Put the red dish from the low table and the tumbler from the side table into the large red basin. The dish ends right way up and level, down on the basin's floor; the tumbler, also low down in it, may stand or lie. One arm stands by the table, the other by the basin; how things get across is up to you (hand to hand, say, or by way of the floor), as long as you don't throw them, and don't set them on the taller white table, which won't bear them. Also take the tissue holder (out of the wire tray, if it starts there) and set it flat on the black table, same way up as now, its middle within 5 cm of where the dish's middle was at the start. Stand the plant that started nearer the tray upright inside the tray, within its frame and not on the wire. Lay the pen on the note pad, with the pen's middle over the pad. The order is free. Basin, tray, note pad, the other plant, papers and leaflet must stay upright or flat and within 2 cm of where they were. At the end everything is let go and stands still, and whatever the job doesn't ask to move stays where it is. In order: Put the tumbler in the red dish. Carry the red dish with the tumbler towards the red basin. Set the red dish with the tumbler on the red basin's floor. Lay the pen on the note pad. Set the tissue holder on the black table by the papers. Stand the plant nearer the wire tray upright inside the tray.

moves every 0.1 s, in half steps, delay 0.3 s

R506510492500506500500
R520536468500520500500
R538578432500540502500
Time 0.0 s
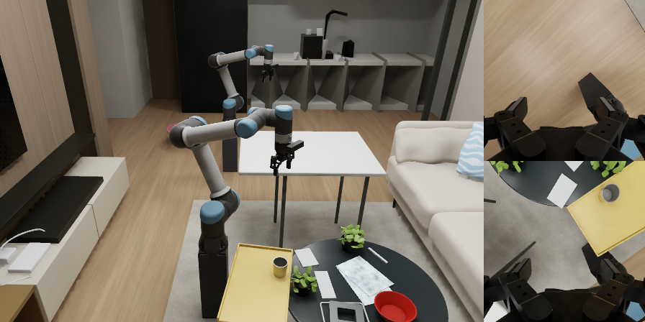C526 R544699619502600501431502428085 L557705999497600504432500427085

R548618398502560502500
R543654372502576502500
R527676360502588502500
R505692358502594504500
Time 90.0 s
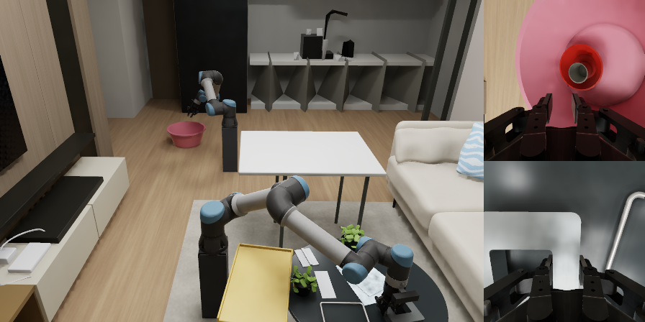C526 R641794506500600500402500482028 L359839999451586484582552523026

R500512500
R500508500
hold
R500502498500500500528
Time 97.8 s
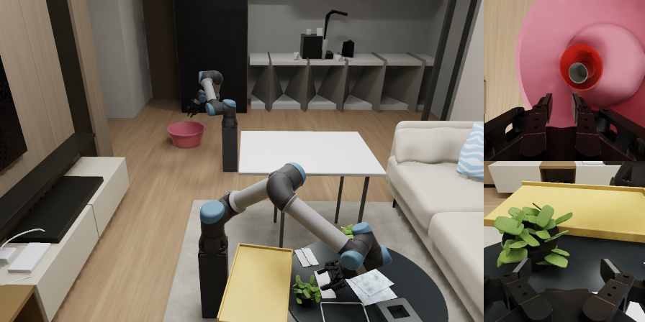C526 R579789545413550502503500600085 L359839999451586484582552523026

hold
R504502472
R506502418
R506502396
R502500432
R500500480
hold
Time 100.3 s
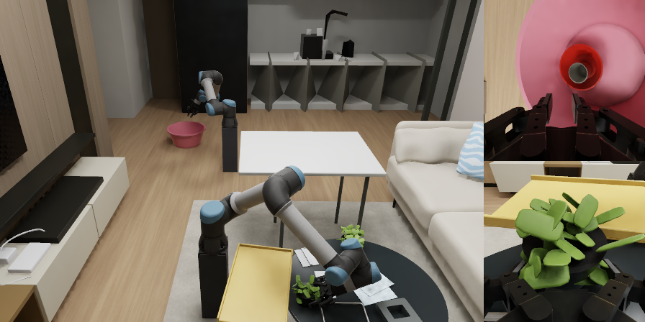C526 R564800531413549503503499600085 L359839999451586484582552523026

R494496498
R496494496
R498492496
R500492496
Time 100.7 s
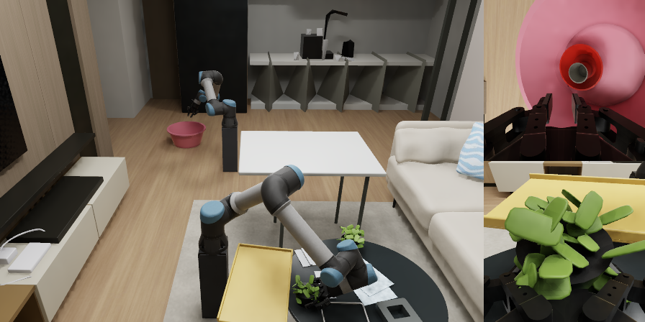C526 R562801532413549503503499600085 L359839999451586484582552523026

R500492498
R500494498498500498460
R500496500500500498460
R500498500500500500460
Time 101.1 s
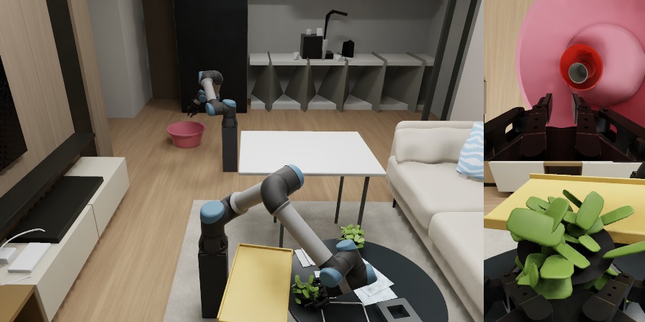C526 R561801531413549502503500600085 L359839999451586484582552523026

R500498500500500500460
R500500500500500500460
R500500500500500500460
R500488500
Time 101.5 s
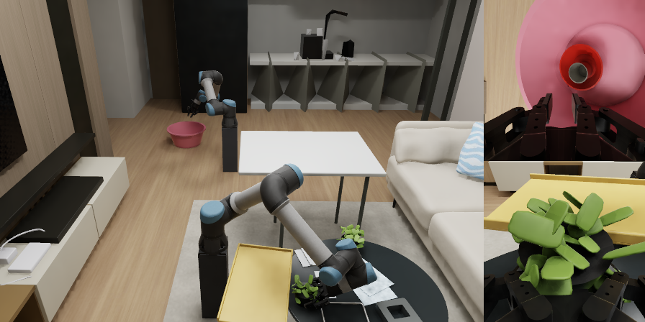C526 R561800531413550502503500600078 L359839999451586484582552523026

R500476500
R502468500
R502474500
R502474500
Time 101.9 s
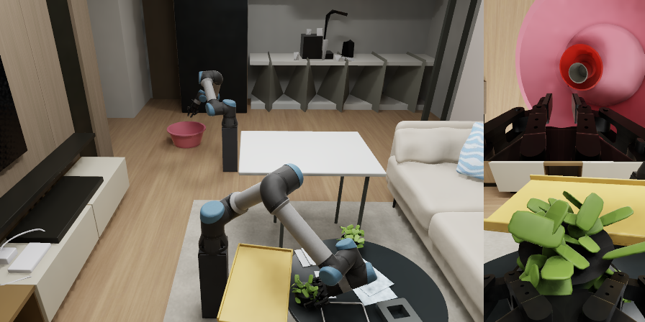C526 R561798531413550502503500600078 L359839999451586484582552523026

R502470500
R502464500
R502472500
R502484500
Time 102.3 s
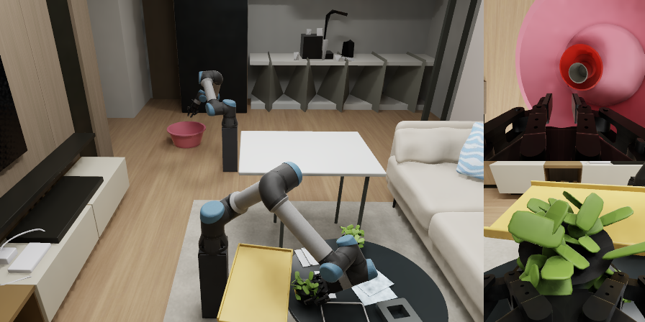C526 R561794531413550502503500600078 L359839999451586484582552523026

R502494500
R502496500
R502496500
R502496500
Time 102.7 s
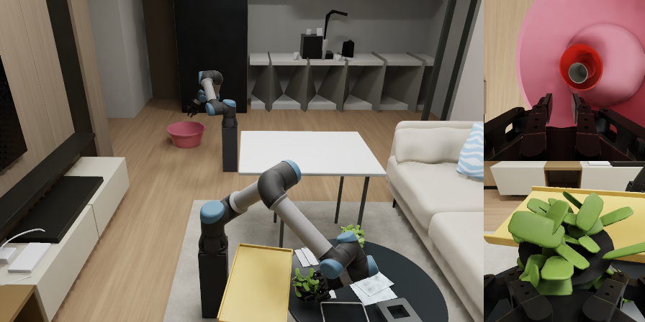C526 R561791531413550502503500600078 L359839999451586484582552523026

R516502484500492498490
R556510446502472496490
R610518400502448494490
R653518373502430496490
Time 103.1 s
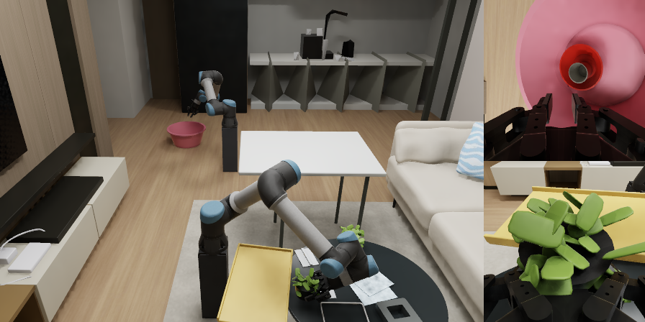C526 R563790529414550499499500600078 L359839999451586484582552523026

R667512377500428502490
R650504403498438506490
R602504440498458508490
R546508474498480504490
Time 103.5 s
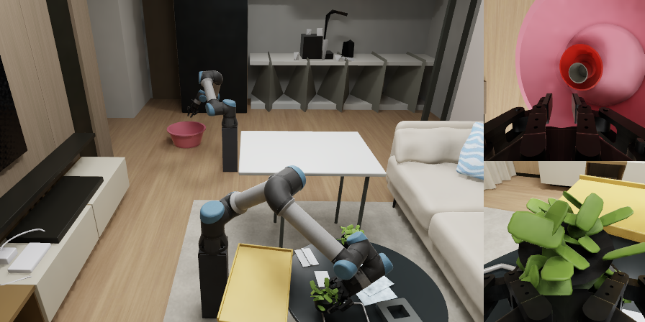C526 R586791510421553469464500593078 L359839999451586484582552523026

R512512494500494502490
R500512502
R500508502
R498510502
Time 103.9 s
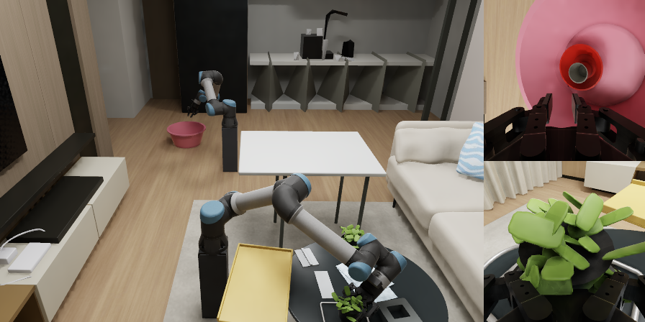C526 R599791502426550455448501585078 L359839999451586484582552523026

R500508500
R500506500
R500504500
R498504502
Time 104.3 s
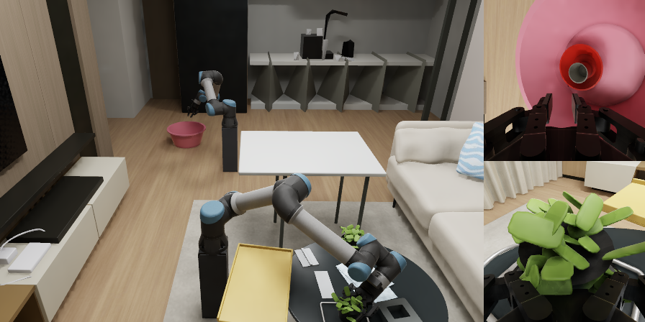C526 R599791502426550455448501585078 L359839999451586484582552523026

R500504500
hold
hold
hold
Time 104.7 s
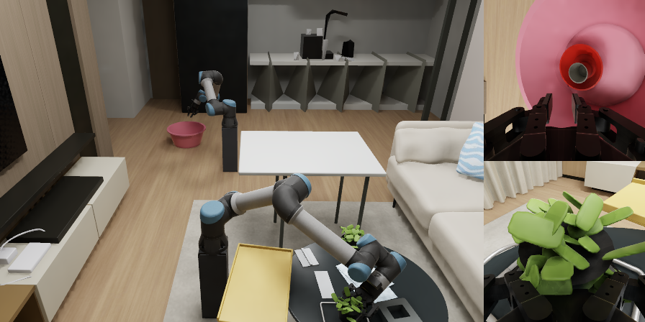C526 R599791503426550455448500585078 L359839999451586484582552523026

hold
R498512500
R498524500
R500522500
R500524500
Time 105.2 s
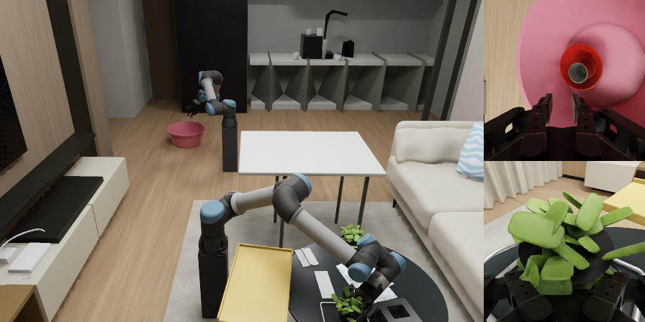C526 R599792502426550455448500585078 L359839999451586484582552523026

R500526500
R500530500
R500520500
R500514500
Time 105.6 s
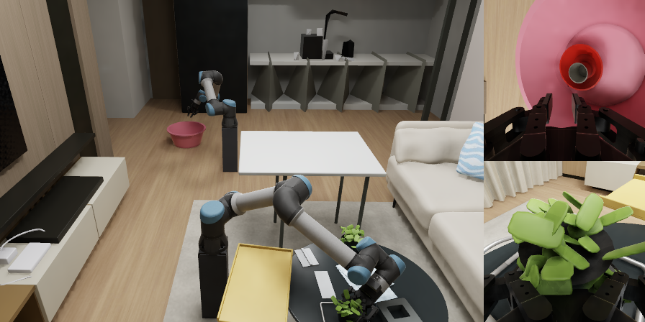C526 R599796503426550455448500585078 L359839999451586484582552523026

R500508500
R500506500
R500502500500500500514
R500502500500500500507
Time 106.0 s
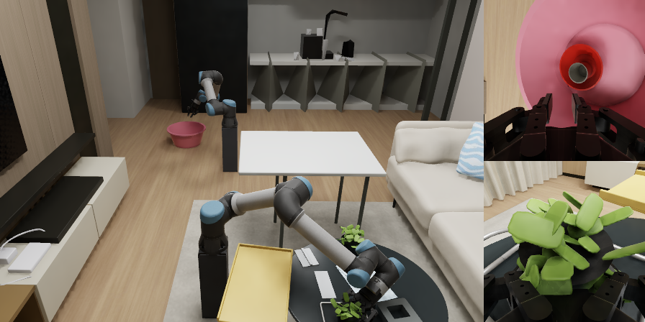C526 R599799503426550455448500585078 L359839999451586484582552523026

R500502500500500500507
hold
R508494506
R516486510
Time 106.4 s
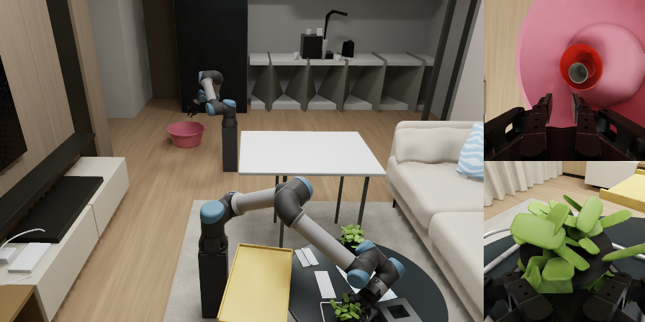C526 R599799502426550455448500585085 L359839999451586484582552523026

R522482514
R522482514
R522484514
R522482514
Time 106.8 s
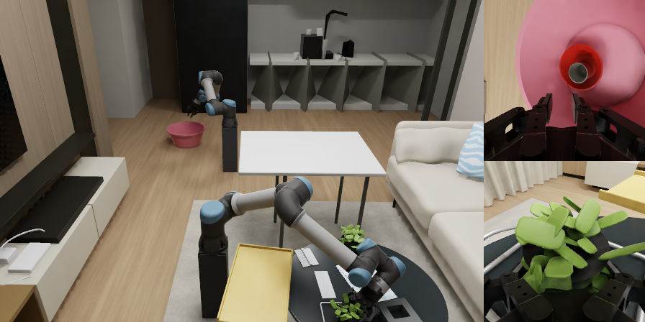C526 R601797504426550454448500585085 L359839999451586484582552523026

R522482516
R522482516
R524482516
R522484514
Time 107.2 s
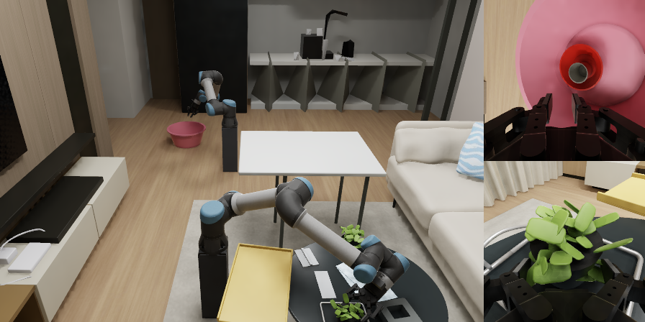C526 R605794506426550454447500585085 L359839999451586484582552523026

R514490510
R504496504
hold
hold
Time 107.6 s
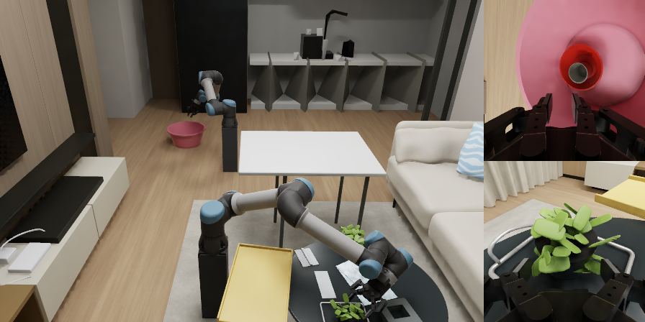C526 R609791509426550454447500585085 L359839999451586484582552523026

R508486502
R524454508
R542416516
R546390526
R538394530
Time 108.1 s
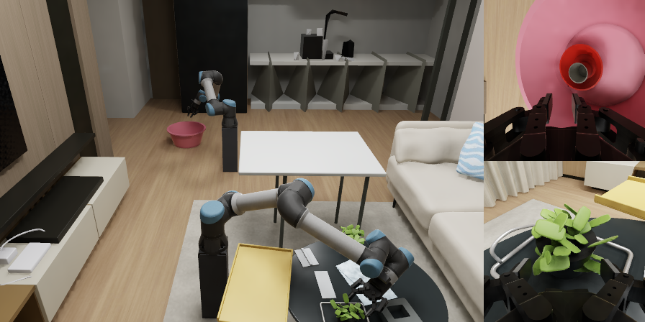C526 R612786509426550455448500585085 L359839999451586484582552523026

R522424526
R508466514
R502492504
hold
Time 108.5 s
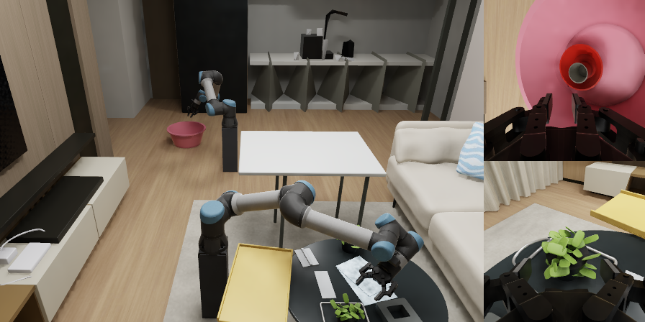C526 R618770513426550454448500585085 L359839999451586484582552523026

hold
hold
hold
hold
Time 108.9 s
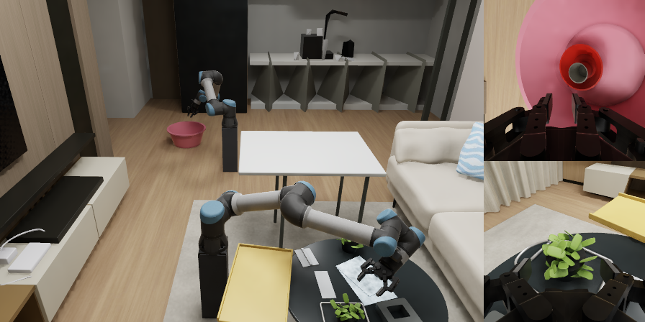C526 R618769514426550455448500585085 L359839999451586484582552523026

hold
hold
hold
hold
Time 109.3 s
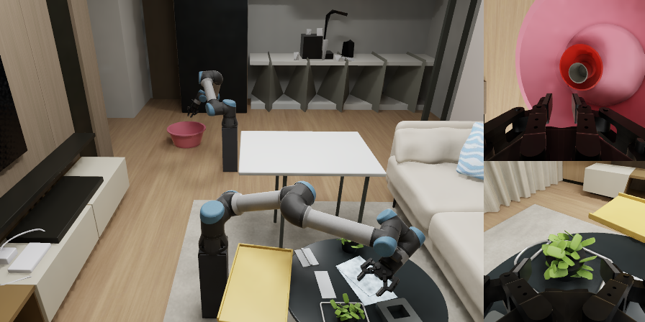C526 R618769514426550455448500585085 L359839999451586484582552523026

hold
hold
hold
hold
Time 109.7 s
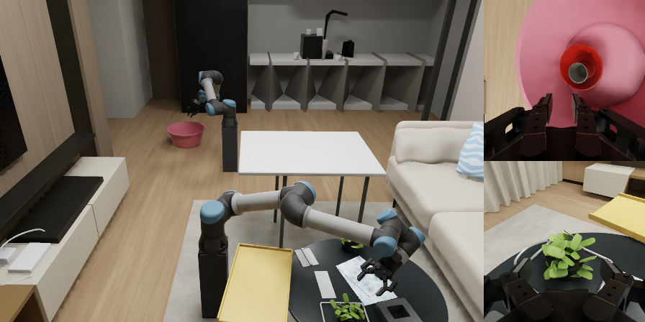C526 R618769514426550455448500585085 L359839999451586484582552523026

hold
hold
hold
hold
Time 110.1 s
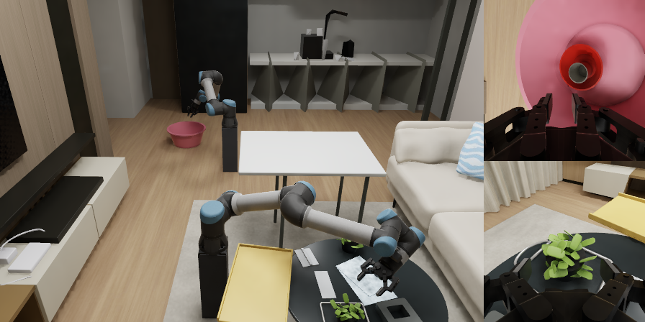C526 R618769514426550455448500585085 L359839999451586484582552523026

done
